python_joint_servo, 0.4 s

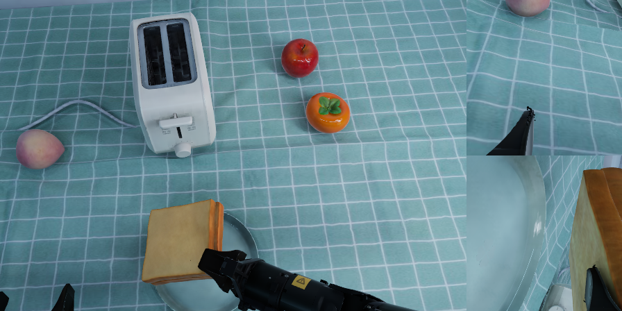R joints 56 88 -24 -5 -36 -95, 194 28 115, 47 80 -37, 10 37 92, 24. L joints -6 1 1 -1 28 -15, 165 278 100, 90 -9 -43, 0 -98 21, 100. Camera 91 -1 682, 43 -3 -90, -8 -100 0
right.servo_j([0.986, 1.530, -0.423, -0.092, -0.633, -1.651])
right.gripper.move(0.024)
left.servo_j([-0.106, 0.013, 0.011, -0.011, 0.497, -0.263])
left.gripper.move(0.100)

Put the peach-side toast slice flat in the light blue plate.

right.servo_j([1.021, 1.537, -0.368, -0.033, -0.689, -1.733])
right.gripper.move(0.023)
